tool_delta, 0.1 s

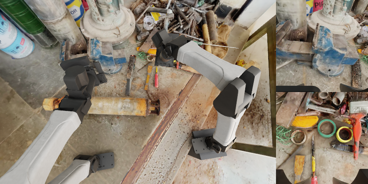R 144 568 380, 11 85 51, 99 -4 -14, 45. L -211 496 279, -13 43 89, 98 -10 19, 74. Camera 663, 0 94 35, 100 0 0

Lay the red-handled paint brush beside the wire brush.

R537530506495521497499 L500500500500500500499
